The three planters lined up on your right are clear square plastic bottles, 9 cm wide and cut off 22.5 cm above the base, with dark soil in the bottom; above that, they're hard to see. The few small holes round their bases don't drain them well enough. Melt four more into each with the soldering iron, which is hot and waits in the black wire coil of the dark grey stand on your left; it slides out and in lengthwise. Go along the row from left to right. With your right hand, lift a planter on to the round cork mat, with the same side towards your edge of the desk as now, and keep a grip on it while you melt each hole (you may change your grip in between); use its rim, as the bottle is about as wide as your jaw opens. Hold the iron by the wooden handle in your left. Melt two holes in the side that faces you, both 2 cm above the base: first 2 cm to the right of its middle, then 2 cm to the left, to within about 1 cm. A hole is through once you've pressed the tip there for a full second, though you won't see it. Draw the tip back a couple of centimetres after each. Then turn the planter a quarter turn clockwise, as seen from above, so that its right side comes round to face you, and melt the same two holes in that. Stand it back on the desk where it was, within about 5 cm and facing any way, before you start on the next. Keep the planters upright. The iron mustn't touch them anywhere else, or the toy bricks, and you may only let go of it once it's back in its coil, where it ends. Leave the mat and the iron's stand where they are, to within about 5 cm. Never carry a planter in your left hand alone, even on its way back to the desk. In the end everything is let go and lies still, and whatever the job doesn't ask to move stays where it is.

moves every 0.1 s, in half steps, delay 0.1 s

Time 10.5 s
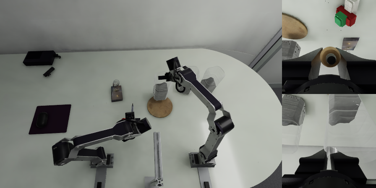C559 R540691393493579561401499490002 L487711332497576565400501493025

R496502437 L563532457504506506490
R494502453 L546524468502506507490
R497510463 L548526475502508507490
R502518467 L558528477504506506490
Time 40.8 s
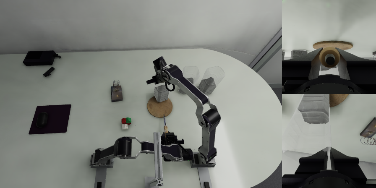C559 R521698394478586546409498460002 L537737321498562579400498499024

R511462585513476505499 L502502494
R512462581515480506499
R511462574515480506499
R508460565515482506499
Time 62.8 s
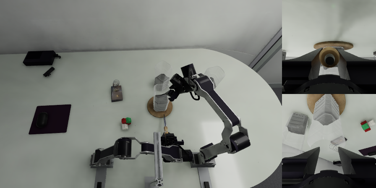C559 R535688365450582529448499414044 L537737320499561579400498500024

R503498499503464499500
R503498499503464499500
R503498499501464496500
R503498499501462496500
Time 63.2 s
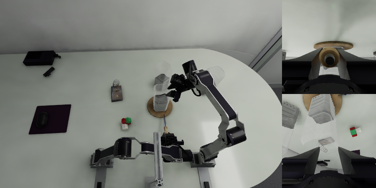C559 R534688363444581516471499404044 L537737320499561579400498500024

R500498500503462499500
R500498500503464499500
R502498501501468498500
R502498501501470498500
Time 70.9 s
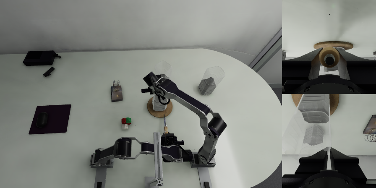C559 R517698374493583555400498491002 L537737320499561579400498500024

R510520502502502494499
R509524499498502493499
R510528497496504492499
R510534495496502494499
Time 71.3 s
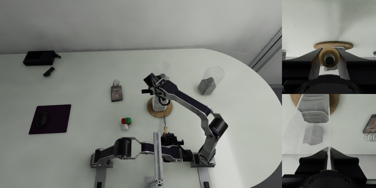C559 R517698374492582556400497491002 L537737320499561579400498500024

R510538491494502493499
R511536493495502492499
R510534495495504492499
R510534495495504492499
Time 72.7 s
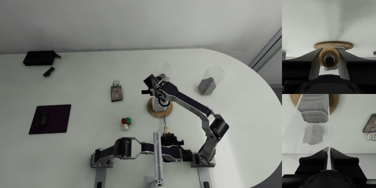C559 R517698373492581558400497491002 L537737320499561579400498501024

R508530495492502493499 L489498528
R509528493492502493499 L488496527
R507530492492502493499 L491496524
R508530490492502493499 L490496526
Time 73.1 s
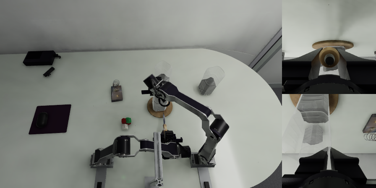C559 R517698373492581558400497491002 L535737325499561579400497501024

R510530491492502493499 L492496522
R509530493492502493499 L493496519
R509530493492502493499 L496496516
R510530491492502493499 L496496516
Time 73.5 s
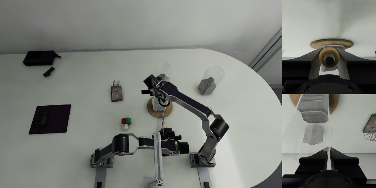C559 R517698373492581558400497491002 L534737328499561579400498501024

R510530491492502493499 L496496518
R510530491492502493499 L496496518
R510530491492500493499 L495496519
R510530491492500493499 L495496519
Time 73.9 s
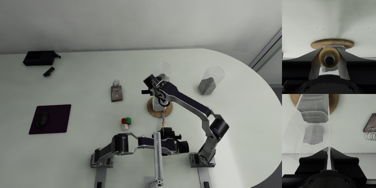C559 R517698373492581558400497492002 L535737328500562579400497502024

R510530491492500493499 L495496519
R508530490492500493499 L495496519
R508530490492500493499 L495496519
R508530490490500492499 L495496519
R508530490490500492499 L495496519
R508530490490500492499 L495496519
R508530490492500493499 L493496519
R508530490490500492499 L493496519
R510530491490500492499 L496496518
R510530491490500492499 L494496517
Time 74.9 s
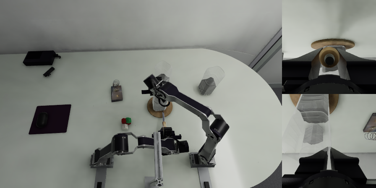C559 R517698373492581559400497492002 L535737329500562578400498502024

R509530488490500492499 L493496519
R507530488490500492499 L493496519
R508530490492500493499 L494496517
R510530491490500492499 L494496517
R510530491490500492499 L496496518
R509530488490500492499 L494496517
R507530488490500492499 L496496500
R508530490492500493499 L497496484
R508530490490500492499 L494498466
R510530491490500492499 L494498449
R508530490490500492499 L474500462
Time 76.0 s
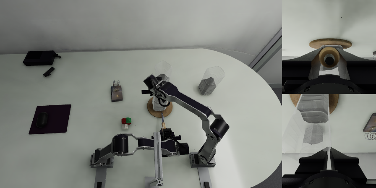C559 R517698373492581559400497492002 L534737325498561579400499499024

R509530488490500492499 L459500485
R509530488490500492499 L455498500
R509530488490500492499 L470494512
R508530490490500492499 L483494522
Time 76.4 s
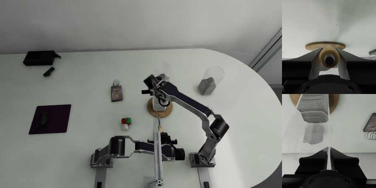C559 R517698374492581559400497492002 L527738322498561579400497500024

R508530490492500493499 L488494526
R508530490492500493499 L490496520
R510530491490500492499 L494496517
R510530491490500492499 L496496518
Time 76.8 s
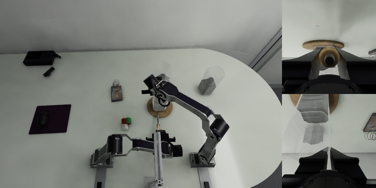C559 R517698373492581559400497492002 L526737325499561579400498500024

R508530490490500492499 L496496518
R509530488490500492499 L494496515
R509530488490500492499 L496498509
R508530490490500492499 L497498507
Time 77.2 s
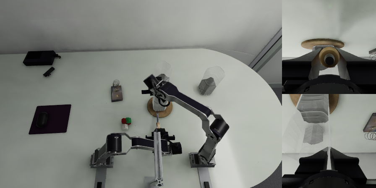C559 R517698373492581559400497492002 L525737327499561579400498500024

R508530490492500493499 L500498506
R508530490492500493499 L497498507
R508530490490500492499 L497498507
R508530490490500492499 L497496507
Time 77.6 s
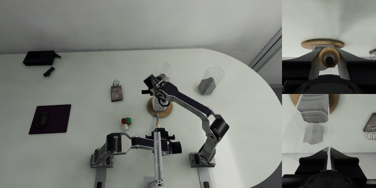C559 R517698373492581559400497492002 L525737328499561579400498501024

R508530490490500492499 L498496506
R509530488490500492499 L497496507
R509530488490500492499 L497498507
R510530491490500492499 L497498507
R510530491490500492499 L498498506
R509530488490500492499 L498498506
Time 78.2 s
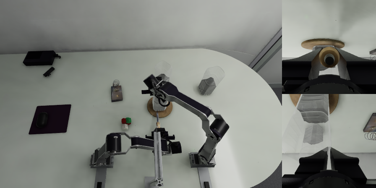C559 R517698374492581559400497492002 L525737328499562579400498501024

R507530488490500492499 L498498506
R509530488490500492499 L498498506
R510530491490500492499 L498498506
R510530491490500492499 L498498506
R509530488490500492499 L498498506
R507530488490500492499 L498498506
R509530488490500492499 L498498506
R508530490490500492499 L498498506
R508530490490500492499 L498498506
R509530488490500492499 L498498506
R509530488490500492499 L498498506
R509530488490500492499 L498498506
R511530489490500492499 L498498506
R510530491492500493499 L498498506
R508530490492500493499 L498498506
R507524492492500493499 L500496487
R506516496495500492499 L500496470
R505512498496500492499 L507498452
R504506501498500493499 L521500437
R506490500500500494499 L543504454
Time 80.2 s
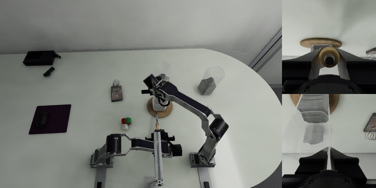C559 R517698374493581558400497492002 L525736324498561579400499497024

R504476500 L560508476499506504490
R510456502 L561510491
R512434507 L553512494
R534440530506500500499 L530510494
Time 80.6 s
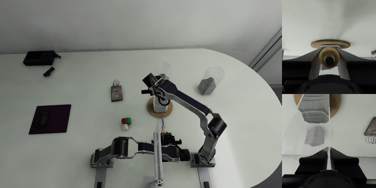C559 R518697372496584554400501491002 L535736321499561579400500499024

R551452553511502504499 L512508492
R561470553510504502499 L502506490
R562476547508504501499 L502506490
R559476548507502503499 L502504490
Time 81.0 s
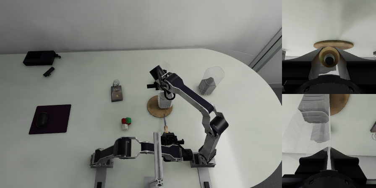C559 R527694379496585553400501492002 L537736321499561579400499499024

R553472546509500504499 L502504490
R562472551513502500499 L501504492
R565474550511502500499 L502504494
R557472547510502502499 L501502496
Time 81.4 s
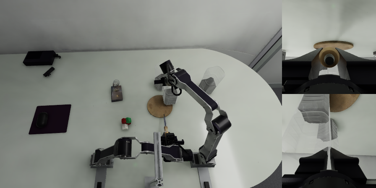C559 R537695387495585553400500491002 L537737321499561579400498500024

R558474550510502502499
R559476554510500502499
R558474551511502500499
R559472552511504498499
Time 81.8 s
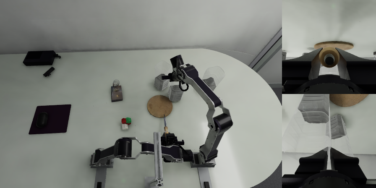C559 R547696395494585552400499491002 L537737320499561579400498500024

R559472554511502500499
R555472553511500500499
R558474551511502500499
R551472547513502500499
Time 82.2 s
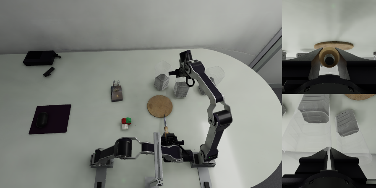C559 R558697403494585552400499491002 L537737320499561579400498500024

R546472543513500500499
R531470531511500498499
R521480525511502498499
R513488518511500498499
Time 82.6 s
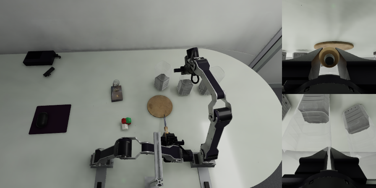C559 R566698409494585553400498492002 L537737320499561579400498500024

R510490514510500497499
R507490509510500497499
R507488509510500497499
R507492509508500496499
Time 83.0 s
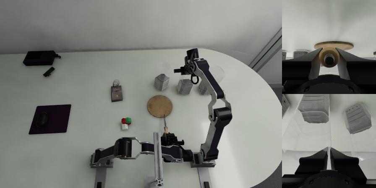C559 R565700409494584554400498492002 L537737320499561579400498500024

R508496507505500498499
R506498507505500498499
R506502507505500498499
R506504507
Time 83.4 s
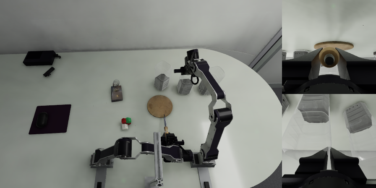C559 R565700410493583556400498491002 L537737320499561579400498500024

R506506507
R506504507
R507504505
R507504505
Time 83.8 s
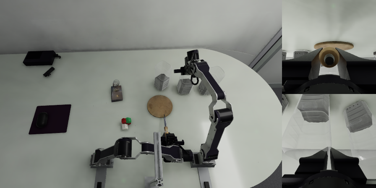C559 R565700410493582557400498491002 L537737320499561579400498500024

R507504505
R507504505
R507504505
R507504505
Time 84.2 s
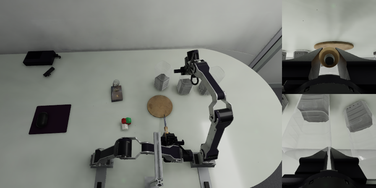C559 R565700410493582557400498491002 L537737320499561579400498500024

R507504505
R506504502
R506504502
R506504502499502497540
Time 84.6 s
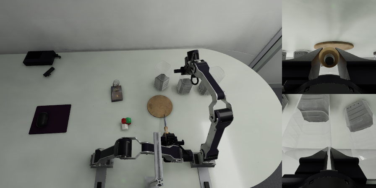C559 R565700410493581558400498491002 L537737320499561579400498500024

R506504500499502497540
R497502497497500501532
R493492495499498502512
R493492495
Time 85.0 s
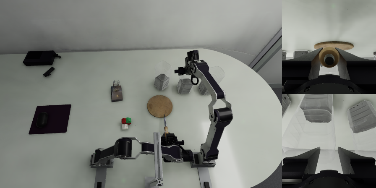C559 R567702411495582557400500492044 L537737320499561579400498500024

R495496496
R497494497
R499496497
R502476490
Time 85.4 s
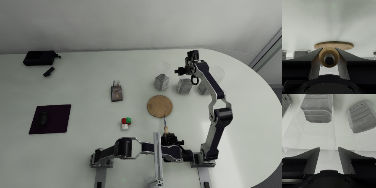C559 R567701411496582557400500492044 L537737320499561579400498500024

R501454481
R528434476
R556426476504498500500
R578454486504498500500
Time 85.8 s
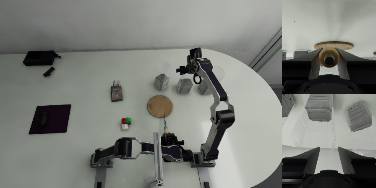C559 R570693407495582556400500491044 L537737320499561579400498500024

R581482496
R577500501499498502500
R551508500
R553508501498498499500
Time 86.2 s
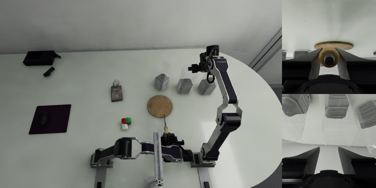C559 R587688406495581558400500491044 L537737320499561579400498500024

R559508503
R578510503497498501500
R559510503
R552508503499498502500
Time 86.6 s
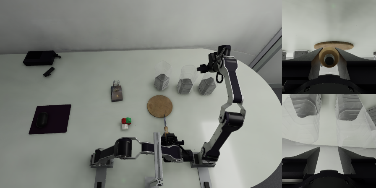C559 R597689406493581558401501488044 L537737320499561579400498500024

R559506503
R578508503498498499500
R559510503
R550508504499498502500
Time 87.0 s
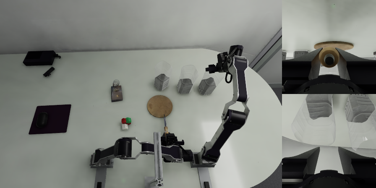C559 R611690406493582557401501486044 L537737320499561579400498500024

R550504504
R559506503500498500500
R550508504
R535506504
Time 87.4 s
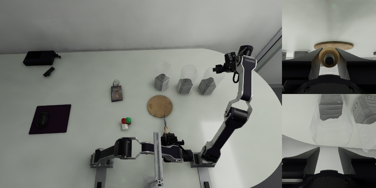C559 R619690406491581557401501483044 L537737320499561579400498500024

R529506502
R525506501
R521506501497498501500
R516506502
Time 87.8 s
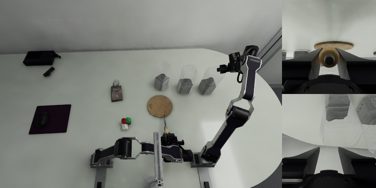C559 R623690406491581557401501483044 L537737320499561579400498500024

R518506504
R518504503
R518506503
R513506500
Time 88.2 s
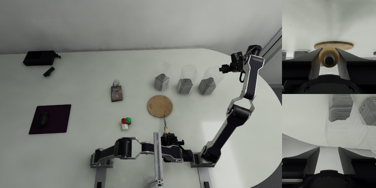C559 R626690407490582557402501483044 L537737320499561579400498500024

R506506500
R502506501
R499506502
R500506500
R500506500
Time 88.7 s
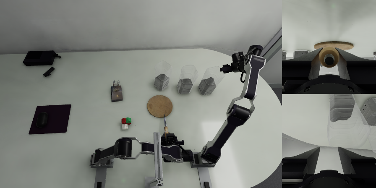C559 R627690407490582557402500482044 L537737320499561579400498500024

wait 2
R499512508
R499524515
R497538518
R495546519
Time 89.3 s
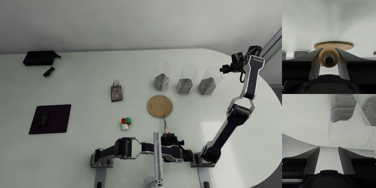C559 R628693408490582557402501482044 L537737320499561579400498500024

R492544521
R490538520
R493522512500500500460
R496508505500500500460
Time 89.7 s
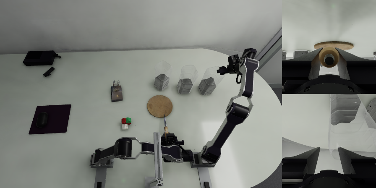C559 R627700411489582557402500482037 L537737320499561579400498500024

R497500501500500500471
R497498501500500500491
hold
hold
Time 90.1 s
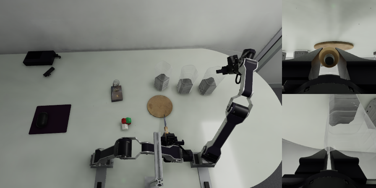C559 R627701412488582556402499481002 L537737320499561579400498500024

hold
R500486500
R500468500
R501454503
R499440502
R498444506509500499499
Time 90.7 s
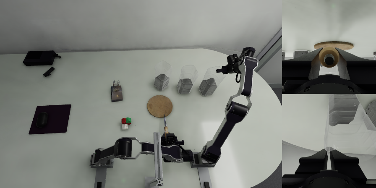C559 R627700411489585552402499482002 L537737320499561579400498500024

R499450508513498499499
R498460506511498498499
R496464505511498500499
R496464505511498500499
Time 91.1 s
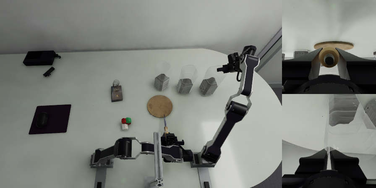C559 R627698411489585552402499482002 L537737320499561579400498500024

R496462505511498500499
R496466505509500499499
R499474504507500498499
R499488502
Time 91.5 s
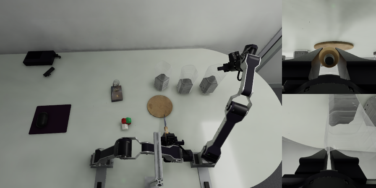C559 R627695412489583555402500481002 L537737320499561579400498500024

hold
hold
hold
R491502484
R482500470
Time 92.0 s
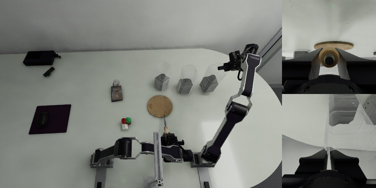C559 R626694412490582556402500481002 L537737320499561579400498500024

R469498446499502502499
R463496435
R466498438498504499499
R460502440
